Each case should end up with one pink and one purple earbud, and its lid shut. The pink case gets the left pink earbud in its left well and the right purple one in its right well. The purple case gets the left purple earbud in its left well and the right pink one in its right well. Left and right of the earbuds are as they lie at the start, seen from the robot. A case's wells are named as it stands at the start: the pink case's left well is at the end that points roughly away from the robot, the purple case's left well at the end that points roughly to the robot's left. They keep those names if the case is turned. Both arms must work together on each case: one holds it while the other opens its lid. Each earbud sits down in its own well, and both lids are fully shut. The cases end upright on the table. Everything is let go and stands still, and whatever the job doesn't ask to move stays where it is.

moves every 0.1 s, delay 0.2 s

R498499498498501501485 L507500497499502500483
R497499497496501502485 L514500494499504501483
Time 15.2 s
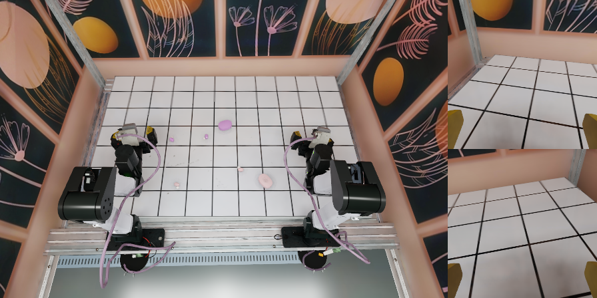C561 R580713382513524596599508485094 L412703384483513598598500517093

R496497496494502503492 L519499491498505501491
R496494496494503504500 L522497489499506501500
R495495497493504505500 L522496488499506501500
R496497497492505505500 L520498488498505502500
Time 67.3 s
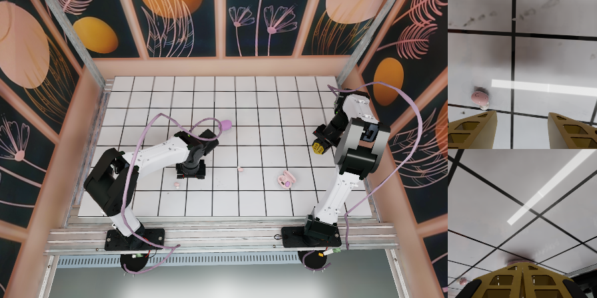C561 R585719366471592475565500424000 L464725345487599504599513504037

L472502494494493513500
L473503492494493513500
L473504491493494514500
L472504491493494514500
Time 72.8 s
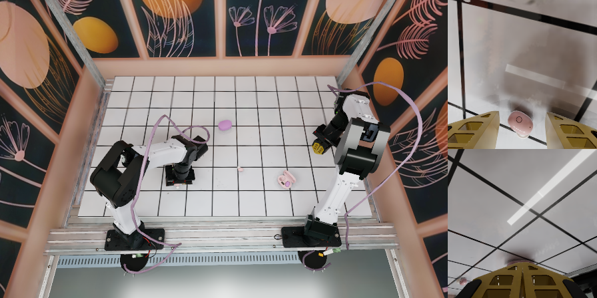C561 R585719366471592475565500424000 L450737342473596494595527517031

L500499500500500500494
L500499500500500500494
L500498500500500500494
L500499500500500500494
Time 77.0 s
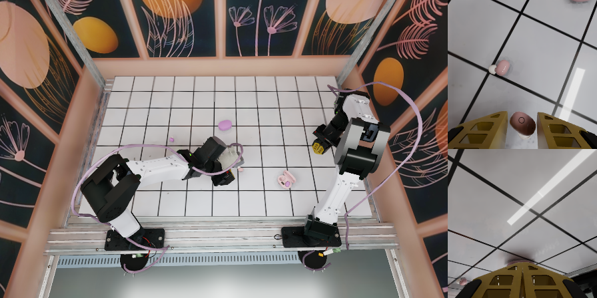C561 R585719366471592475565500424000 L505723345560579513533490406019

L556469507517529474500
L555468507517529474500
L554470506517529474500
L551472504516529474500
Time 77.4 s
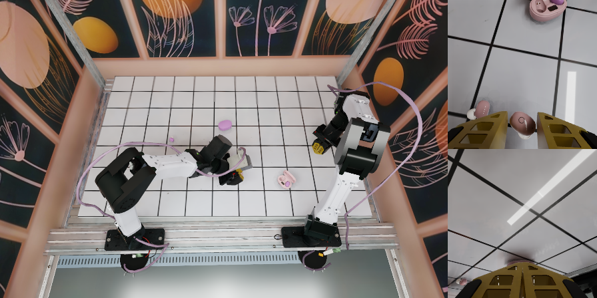C561 R585719366471592475565500424000 L516723345572570502509494401019

L549474503515529474500
L547475502515529475500
L545476501515528475500
L541477499515526476500
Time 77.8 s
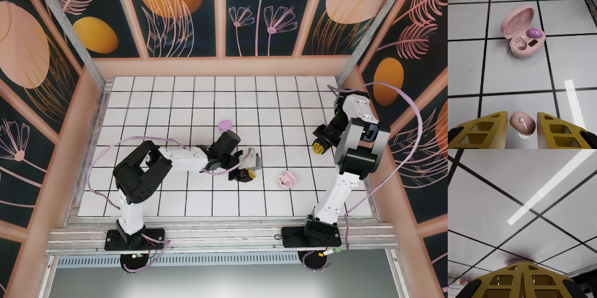C561 R585719366471592475565500424000 L528722345580559489485502401019

L533479498512522479500
L528481497511518482500
L525483497509515484500
L523485496508513485500
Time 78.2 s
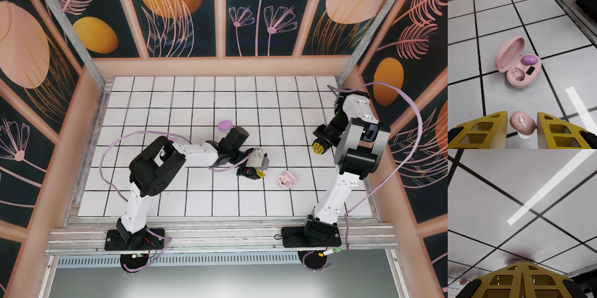C561 R585719366471592475565500424000 L536722346583551478468512406019

L521488496506511487500
L520489495506510487500
L521488495506510487500
L521487495506510487500
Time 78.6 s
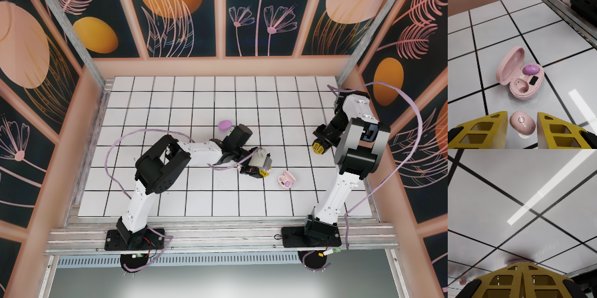C561 R585719366471592475565500424000 L539722347584548474463516408019

L520486495506509488500
L517485495505508488500
L514486495505507489500
L512487496504506490500
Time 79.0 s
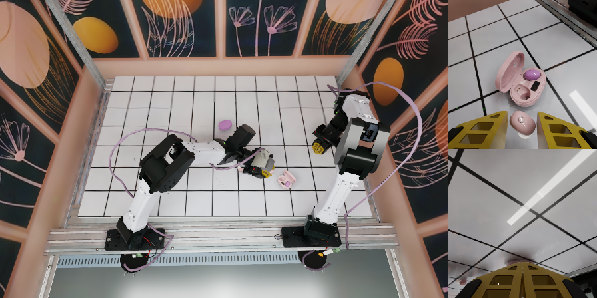C561 R585719366471592475565500424000 L542722346584546472460518410019

L512487496505506490500
L512486496504506490500
L512486496504506490500
L511487497504505491500
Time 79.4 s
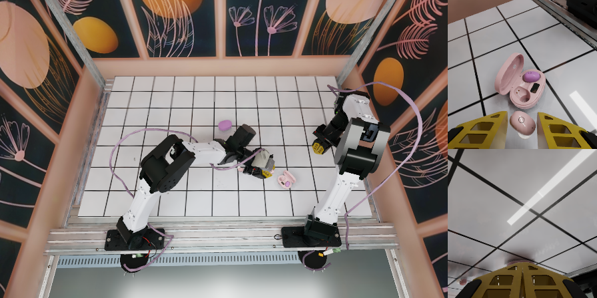C561 R585719366471592475565500424000 L542722346584545471459519411019

L508490499504503493500
L505492501503502495500
L503495502502500497500
L502498502
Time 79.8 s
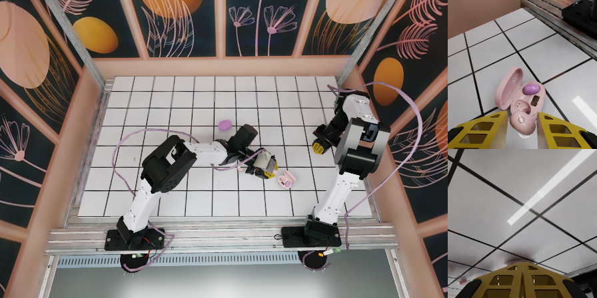C561 R585719366471592475565500424000 L544720345586540468456524413019

hold
L499502501
L499503501
L499503500
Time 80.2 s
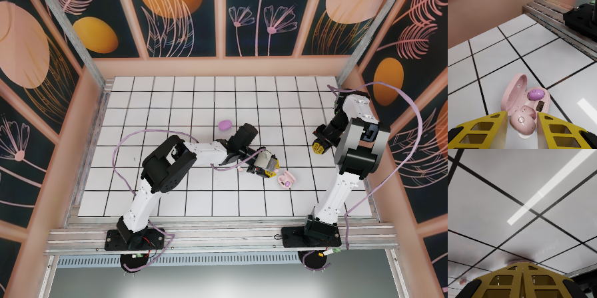C561 R585719366471592475565500424000 L545718345587539468457526414019

L499503501
L499502500
L499502500
L499502500
L499502500
L506502497
L513502494
L517505492
L518504493
L514502498501499500500
L511501503
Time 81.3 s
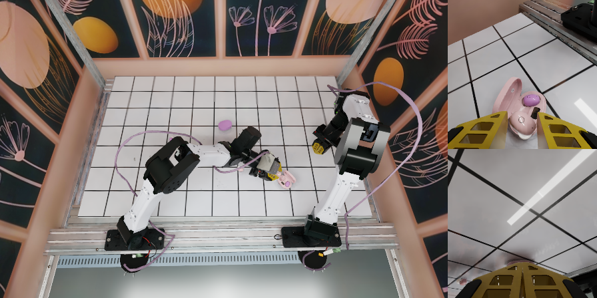C561 R585719366471592475565500424000 L548721341585540467455524414019

L508501505
L507503504
L506502503
L505503503
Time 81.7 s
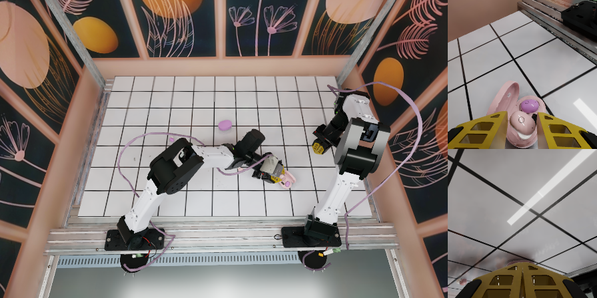C561 R585719366471592475565500424000 L550723341585541467455523414019

L505502503
L505502503
L504501503
L504500503
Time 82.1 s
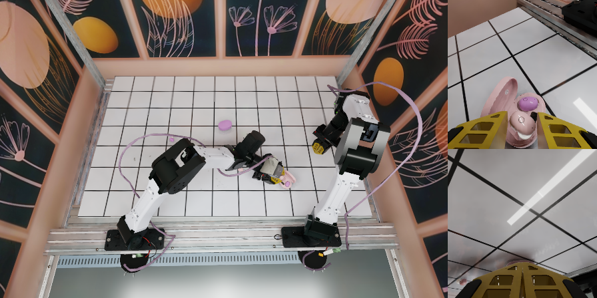C561 R585719366471592475565500424000 L551725341585541467455523414019

L503498503
L503498502
L503497503
L503497502
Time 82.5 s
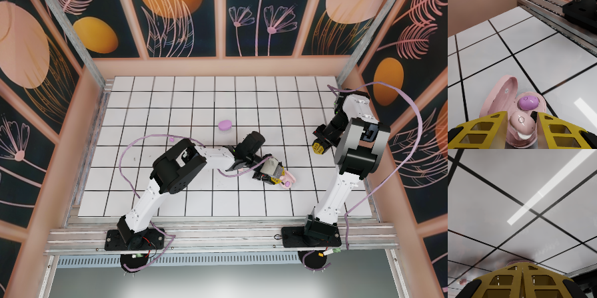C561 R585719366471592475565500424000 L551726341585541467455524414019

L502498502
L502498502
L502499501
hold
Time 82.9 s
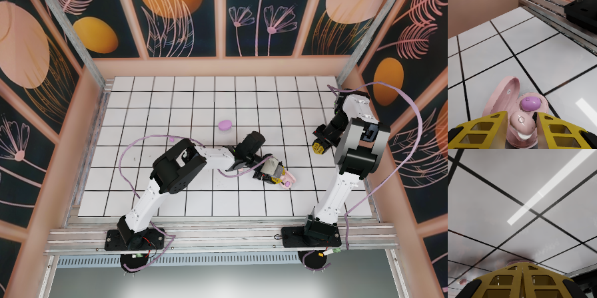C561 R585719366471592475565500424000 L551725342586540468456525414019

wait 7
L501501501
L501503501
L501504501
L500505500
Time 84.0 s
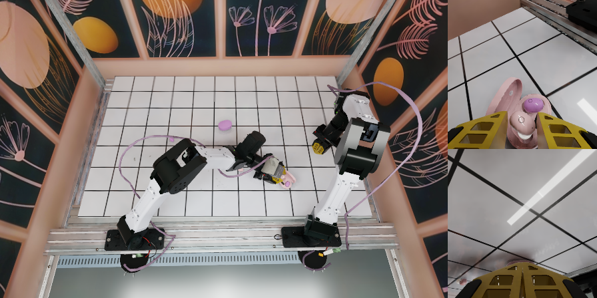C561 R585719366471592475565500424000 L552725342586540468456525414019

L500505500
L500504500
L500504500
L499503500
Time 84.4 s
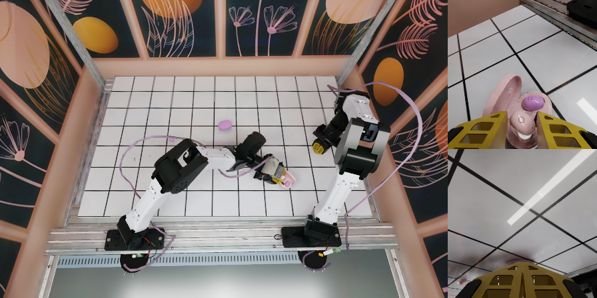C561 R585719366471592475565500424000 L552727342586540468456525414019

L499503500
L499502500
L499502500
L499502500
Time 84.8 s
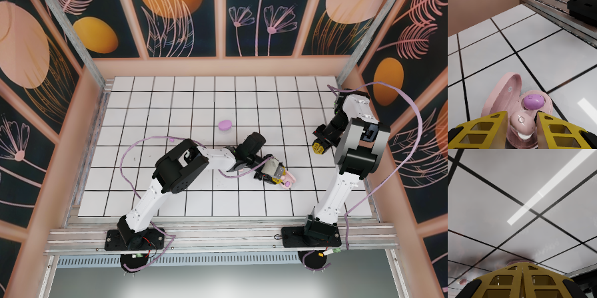C561 R585719366471592475565500424000 L552728342586540468456525414019

L499502499
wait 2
L499501499
L499502499
L498502499
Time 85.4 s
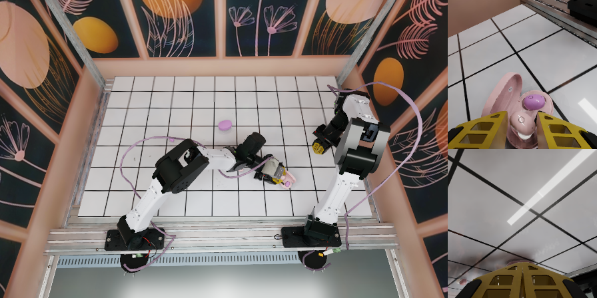C561 R585719366471592475565500424000 L552728342586540469457526414019

L498502499
L499502499
L499502499
L499502499
L499502499499501500514
L499502499499501500507
L499501499
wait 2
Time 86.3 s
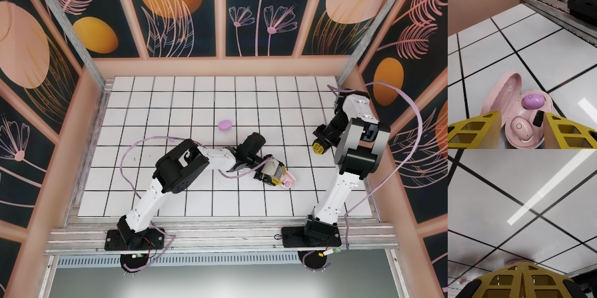C561 R585719366471592475565500424000 L552728342586540468456525414026

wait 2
L496496501
L494493502
L490488503
L486482503
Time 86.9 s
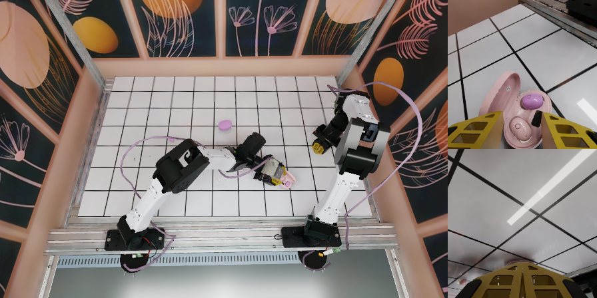C561 R585719366471592475565500424000 L552728342586540468456525414026

L480474506
L477462510
L482460510502499498500
L489464506503500497500
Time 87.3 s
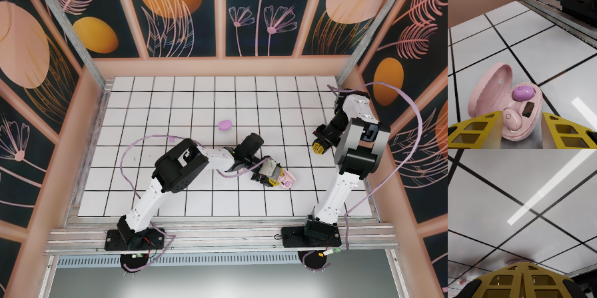C561 R585719366471592475565500424000 L548728342585541466455521413026

L493476501
L494485498
L494486499
L494486499
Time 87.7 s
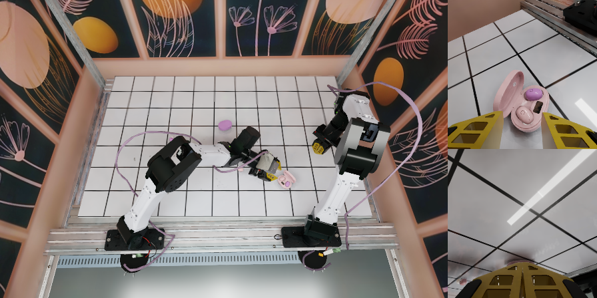C561 R585719366471592475565500424000 L547723344586540467456524413026

L496485500
L498486502
L499491503
L499498502
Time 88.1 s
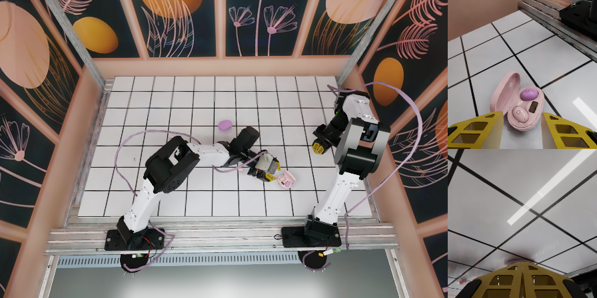C561 R585719366471592475565500424000 L546720343586540467455524414026

L499502501
hold
hold
R493503494 L498500503499496500540
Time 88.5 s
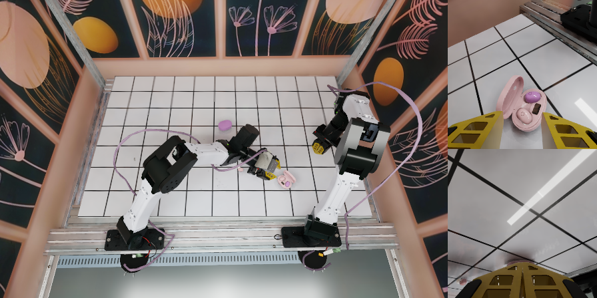C561 R585719366471592475565500424000 L546719344586540467455525414026

R486505489 L496499506499492500540
R480508484 L494497510499488499530
R477506487503501499500 L497491515500485498510
R477505491506502499500 L499487520501483496505
